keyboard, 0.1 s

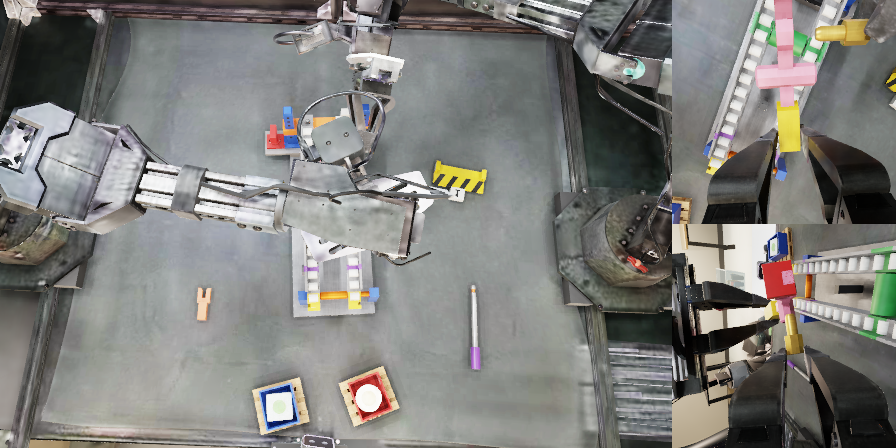R 42 588 292, -20 48 -86, -10 86 50, 12. L 30 612 198, -14 92 36, 88 -5 47, 16. Camera 784, 1 96 29, 100 -1 0

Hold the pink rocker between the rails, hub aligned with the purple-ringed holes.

R> w1 x12 L> x16
